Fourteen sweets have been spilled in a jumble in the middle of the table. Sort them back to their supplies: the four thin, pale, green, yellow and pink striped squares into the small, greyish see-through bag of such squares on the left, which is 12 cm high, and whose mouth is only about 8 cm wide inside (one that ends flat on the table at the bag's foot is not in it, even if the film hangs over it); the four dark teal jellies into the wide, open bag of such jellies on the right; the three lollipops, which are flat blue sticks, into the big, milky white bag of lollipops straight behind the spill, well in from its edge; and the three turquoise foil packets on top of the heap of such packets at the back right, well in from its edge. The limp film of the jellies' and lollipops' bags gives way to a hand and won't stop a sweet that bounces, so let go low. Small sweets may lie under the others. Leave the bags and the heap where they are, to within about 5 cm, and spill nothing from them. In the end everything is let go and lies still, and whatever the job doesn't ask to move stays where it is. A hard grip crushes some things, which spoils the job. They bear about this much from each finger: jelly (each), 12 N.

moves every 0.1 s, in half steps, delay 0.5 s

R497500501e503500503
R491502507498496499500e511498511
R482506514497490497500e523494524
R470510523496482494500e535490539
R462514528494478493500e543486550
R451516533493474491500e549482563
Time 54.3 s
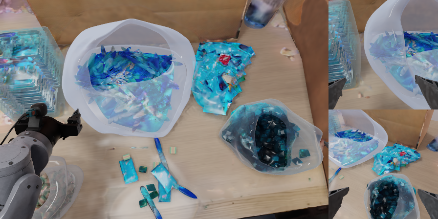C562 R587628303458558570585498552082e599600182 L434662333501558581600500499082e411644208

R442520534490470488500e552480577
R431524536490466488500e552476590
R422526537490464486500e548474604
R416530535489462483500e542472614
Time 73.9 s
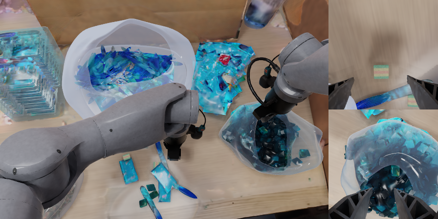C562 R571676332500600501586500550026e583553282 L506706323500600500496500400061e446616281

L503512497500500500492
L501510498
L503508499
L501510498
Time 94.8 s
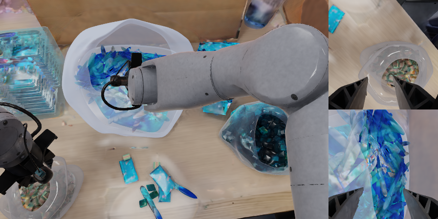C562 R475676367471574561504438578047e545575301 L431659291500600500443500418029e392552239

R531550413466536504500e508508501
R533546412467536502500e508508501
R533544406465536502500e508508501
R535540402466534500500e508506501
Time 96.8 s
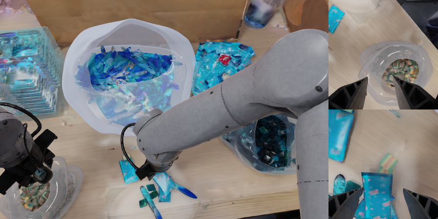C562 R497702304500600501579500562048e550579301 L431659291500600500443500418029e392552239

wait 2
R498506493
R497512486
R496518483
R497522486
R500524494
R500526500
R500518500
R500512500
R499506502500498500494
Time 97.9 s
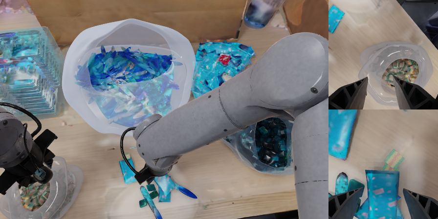C562 R496704302499600500579500561048e549581301 L431659291500600500443500418029e392552239

R499502504500498500494
R500500504500500500487
R501500503500500500487
R501500503500500500487
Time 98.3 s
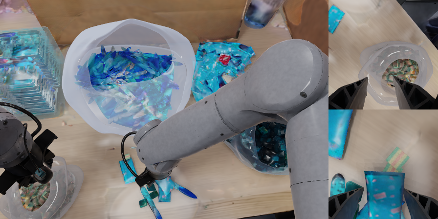C562 R497708301500600500579500562048e548583301 L431659291500600500443500418029e392552239

R500500504501500498489
R500500504501500498494
R499500502500500500494
R500454500500500500494
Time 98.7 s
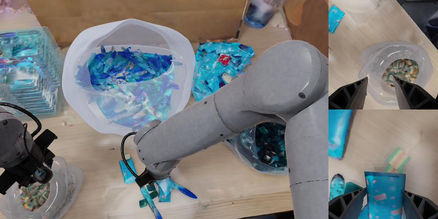C562 R496708301500600500578500562036e548584301 L431659291500600500443500418029e392552239

R500406500500500500504
R498378512
R502378518
R516386538
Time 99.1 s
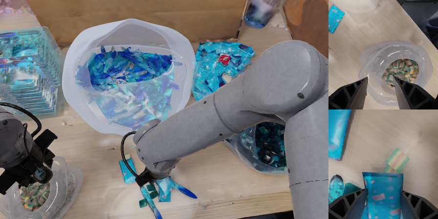C562 R496708301500600500579500562034e548583301 L431659291500600500443500418029e392552239

R528394556
R538402570
R538408574
R521444551
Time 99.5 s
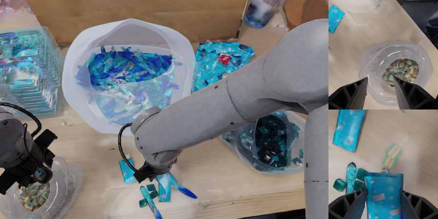C562 R497692301501600499579500562034e553572300 L431659291500600500443500418029e392552239

R506478524
R499496502
hold
hold
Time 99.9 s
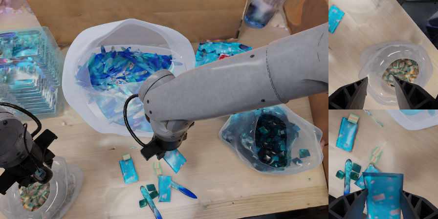C562 R504672310501600498578500563034e561559295 L431659291500600500443500418029e392552239

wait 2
R499502508502500501500e500502500
R501514532506504502500e496508505
R507530567511508504500e492518510
R517546596517510506500e488526515
R529556622521510506500e485534518
R543564640526506504500e480544520
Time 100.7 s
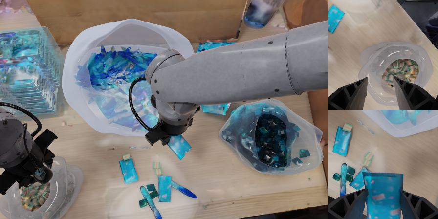C562 R505667315500600500578500562034e565557293 L431659291500600500443500418029e392552239

R557566654530500501500e477550521
R570564655531494497500e475556521
R580558650533486493500e474560518
R584552634530476488500e475562516
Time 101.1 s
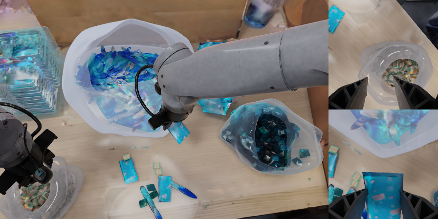C562 R506673331495599510581498558034e563560295 L431659291500600500443500418029e392552239

R586544618526466482500e474564514
R578538598519460477500e475564510
R574532577514456473500e476562508
R562526556509454471500e477558504
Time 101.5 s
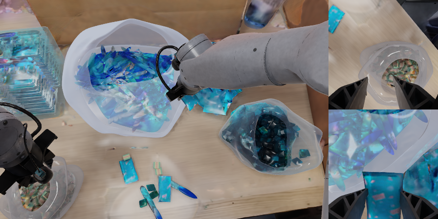C562 R517684363493594532580486558034e559569298 L431659291500600500443500418029e392552239

R556522538503456469500e480552501
R546518526501460470500e483548500
R537516516499468474500e485540499
R525512507497476480500e488532498
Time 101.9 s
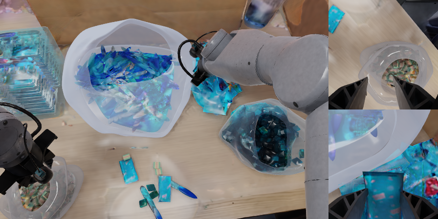C562 R533690386493588546560467573034e555581301 L431659291500600500443500418029e392552239

R514508503497486486500e492520499
R504506501500494494500e496512499
R498504499
R497504497
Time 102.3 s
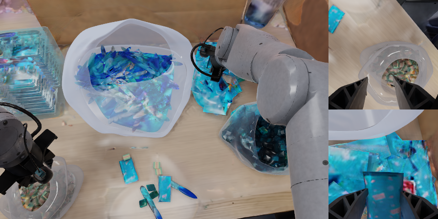C562 R544694393497588547528456585034e552590301 L431659291500600500443500418029e392552239

hold
hold
hold
R498502499500500500520
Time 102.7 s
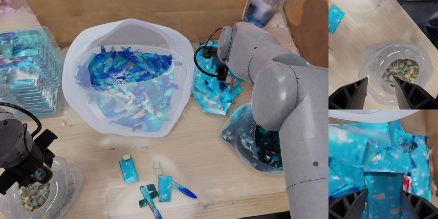C562 R547695394500589546517455588034e551593301 L431659291500600500443500418029e392552239

R498504499500500500520
R500502500500500500514
R500500500
R489462485
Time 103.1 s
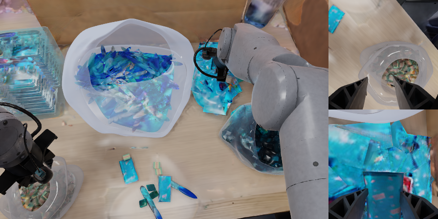C562 R547695394500589546517455588034e551593301 L431659291500600500443500418029e392552239

R478426468
R468404456500500500494
R465406446500500500494
R476444463499500502487
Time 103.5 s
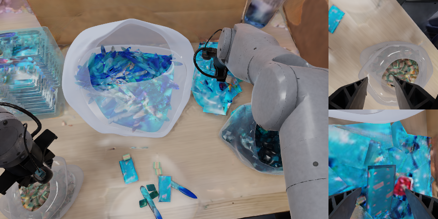C562 R547695394500589546517455588053e551591301 L431659291500600500443500418029e392552239

R491474490499500502487
R503498499500500500487
R503500499500500500492
hold
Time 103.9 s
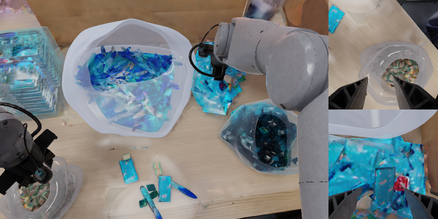C562 R542683387501589545517455588050e552575300 L431659291500600500443500418029e392552239

hold
hold
hold
hold
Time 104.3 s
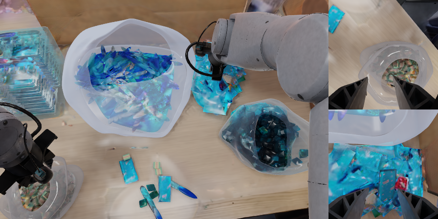C562 R539678384500589545517455588033e552567299 L431659291500600500443500418029e392552239

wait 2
L501504503e503500508
L503518508500502506500e516496532
L513538516499506515500e533496566
L531558520497512518500e553506597
L556578517496518516500e569522618
L586598509498524512500e586542629
L622612493497530507500e599568629
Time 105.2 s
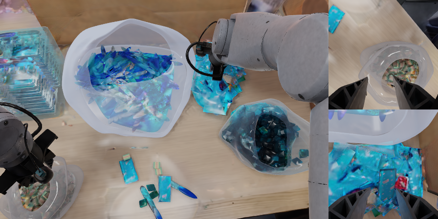C562 R540678384500589545517455588030e552567299 L431660292499600500443500418029e393552242

L655618469496532499500e609592618
L678616443495532490500e613606598
L681602423493528485500e609608573
L670580412494524483500e597600549
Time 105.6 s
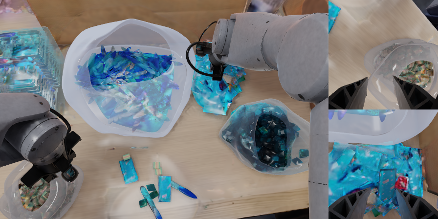C562 R540678383500589545517455588030e552567299 L439672296488599501437493423029e404555260

L637554421495518485500e575580528
L587530445495512490500e546552513
L538512478498504495500e519522505
L510504497
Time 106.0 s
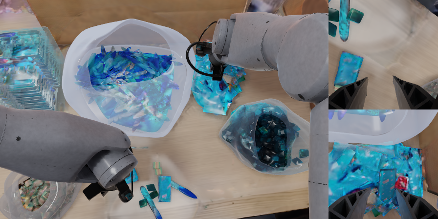C562 R540678383500589545517455588030e552567299 L469694290491600503422495437029e424571281

hold
hold
hold
L502510501500502500500
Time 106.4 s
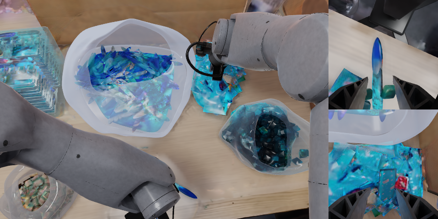C562 R540678383500589545517455588030e552567299 L492703277499600500416499446029e437585287

L502518501500506500500
L500524500500508500500
L498526499500506500500
L498526499
L499526497
L501518498
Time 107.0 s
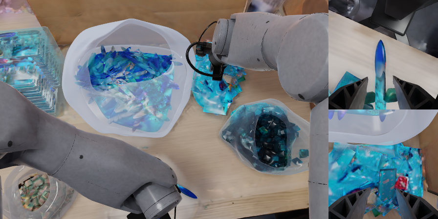C562 R540678383500589545517455588030e552567299 L493704278500600500415500447029e438586287

L501512498
L500504500500502500494
L498502499500502500494
L500500500500500500487
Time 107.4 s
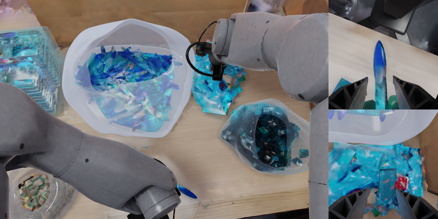C562 R540678383500589545517455588030e552567299 L493709278500600500414500449029e440589287

L500500500500500500487
L500500500500500500488
L500500500500500500491
L500500500500500500492
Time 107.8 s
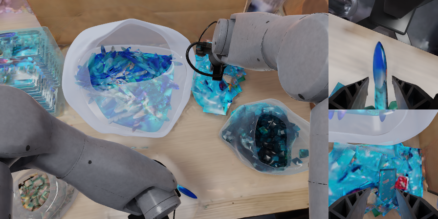C562 R540678383500589545517455588030e552567299 L493711278500600500414500450026e441590287

L500500500500500500495
L500500500500500500504
L499454502
L499408504
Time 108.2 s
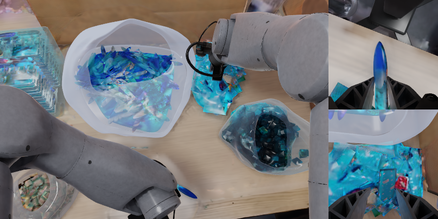C562 R540678383500589545517455588030e552567299 L493711278500600500413500450014e441590287

L496390533
L491396552
L493438540
L498478516
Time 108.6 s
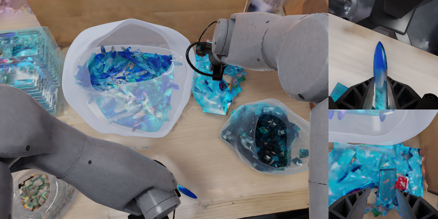C562 R540678383500589545517455588030e552567299 L493710277500600500413500450014e440588287

hold
hold
hold
L502500507501498498500e498500499
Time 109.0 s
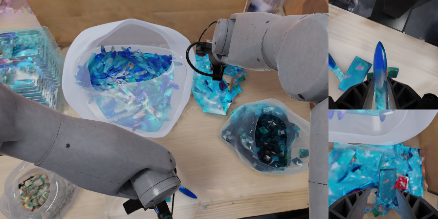C562 R540678383500589545517455588030e552567299 L492692283500600500413500450014e435576286

L511502528504494495500e497506501
L524504560507486492500e499512502
L534506590511478487500e501520503
L539506617515472484500e503526503
L536506637517468483500e505532504
L531502655520464482500e505536504
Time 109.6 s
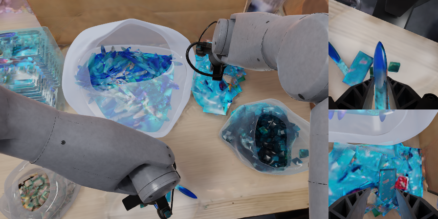C562 R540678383500589545517455588030e552567299 L492690285501600501414501449014e434574285

L519498665520460480500e505538504
L503494672520458480500e506538502
L482490673522456481500e506538502
L465488666523456483500e506540500
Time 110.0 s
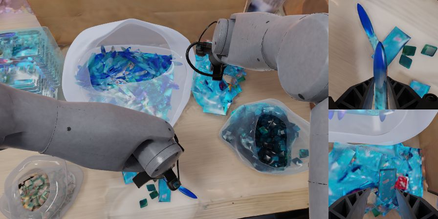C562 R540678383500589545517455588030e552567299 L498691304509599510424513437014e434578286

L448488656523456485500e504540500
L436488641520458486500e505538498
L428488622518462487500e505534498
L426490600516466491500e505528498
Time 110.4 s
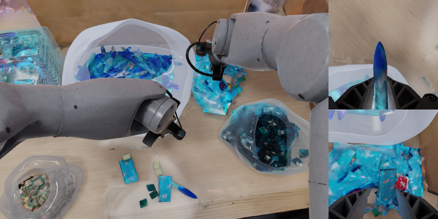C562 R540678383500589545517455588030e552567299 L501690337517595528447532422014e435585286

L432492577513472494500e505524498
L448496553510478495500e503518497
L469498531508486497500e503512499
L487500512e503506499
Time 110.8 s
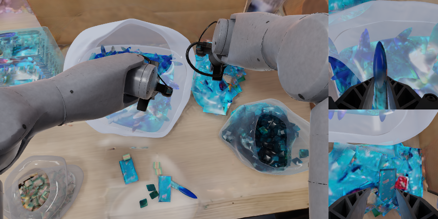C562 R540678383500589545517455588030e552567299 L490687368516587546476549416014e436592286

L497500503
hold
hold
hold
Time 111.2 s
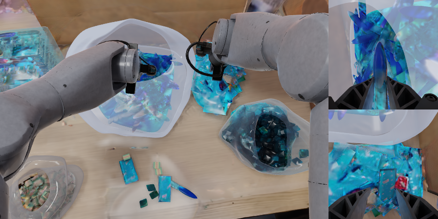C562 R540678383500589545517455588030e552567299 L478685382510582556493557418014e437596286

L499530502
L499560502
L501578496
L501556496
L501534496
L502514501500500500517
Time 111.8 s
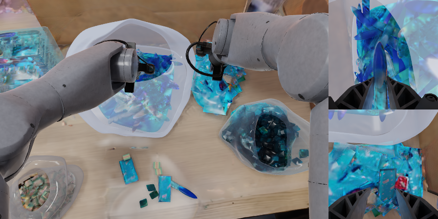C562 R540678383500589545517455588030e552567299 L477686383509581557495558419014e437597286

L502508501500502500517
L502462494500502500512
L501422485
L505402470
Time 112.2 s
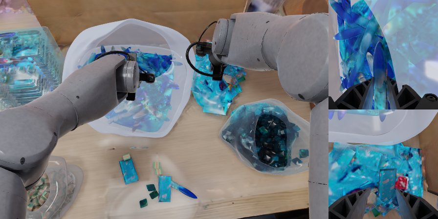C562 R540678383500589545517455588030e552567299 L477697383509582557495558418014e442605285

L508410452
L511420436
L510420433
L507452460
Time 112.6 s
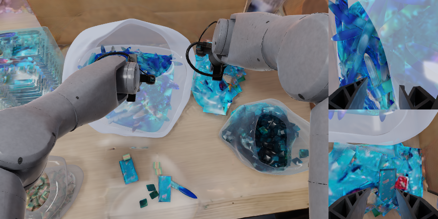C562 R540678383500589545517455588030e552567299 L477695381509582557495557418030e440603285

L504482489
hold
hold
hold
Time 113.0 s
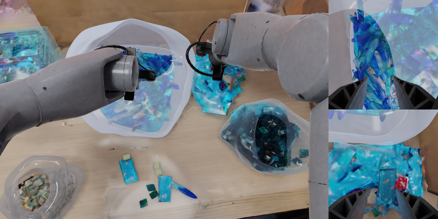C562 R540678383500589545517455588030e552567299 L478678371509582557495557418030e427590284

L503500499e502500501
L508502497499498497500e502500501
L515504493497496492500e504502501
L524506492496496488500e504502501
L530508490497494484500e504504501
L535510487496492481500e504506501
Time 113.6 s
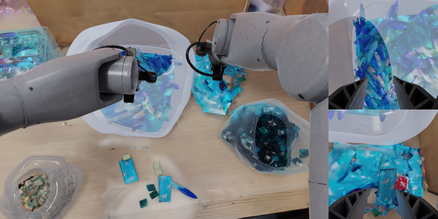C562 R540678383500589545517455588030e552567299 L479674368510582557495558418030e423586282

L541514481493490478500e506508502
L546514481494488476500e506510502
L546512481492486476500e506510502
L544512480491484473500e507510503
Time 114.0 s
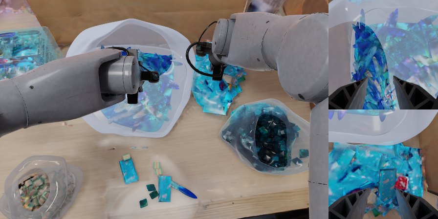C562 R540678383500589545517455588030e552567299 L482674367513582556501556417030e423586283

L543512482491480473500e507510503
L539514481490476475500e507512503
L538516478488474474500e507512503
L534516479486472474500e507512503
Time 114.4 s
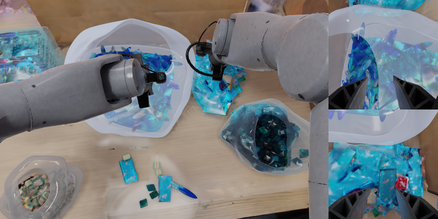C562 R540678383500589545517455588030e552567299 L490676364521581554518551416030e424588283

L526520478485468477500e508512501
L518524475484466479500e508514501
L515526471482466480500e508514501
L508530469480464484500e508514501
